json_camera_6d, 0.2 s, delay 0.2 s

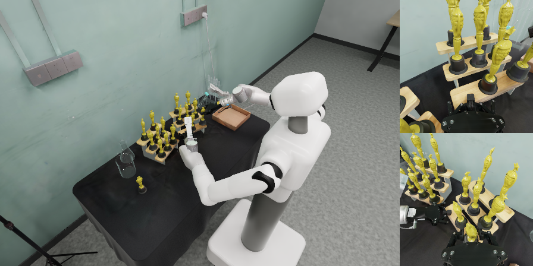R 19 -136 1480, -85 34 40, 5 -71 70, 29. L -89 -2 1510, -19 -36 91, 98 -13 15, 0. Camera 1115, 0 -72 -69
{"right": {"position": [0.019, -0.136, 1.480], "rotation": [-0.525, -0.615, -0.589, 0.048, -0.712, 0.700], "gripper": 0.029}, "left": {"position": [-0.089, -0.002, 1.510], "rotation": [-0.066, -0.922, -0.382, 0.980, -0.132, 0.151], "gripper": 0.000}}

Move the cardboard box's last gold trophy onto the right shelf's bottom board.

{"right": {"position": [0.009, -0.128, 1.484], "rotation": [-0.519, -0.618, -0.591, 0.046, -0.711, 0.702], "gripper": 0.000}, "left": {"position": [-0.089, -0.002, 1.510], "rotation": [-0.066, -0.922, -0.382, 0.980, -0.132, 0.151], "gripper": 0.000}}
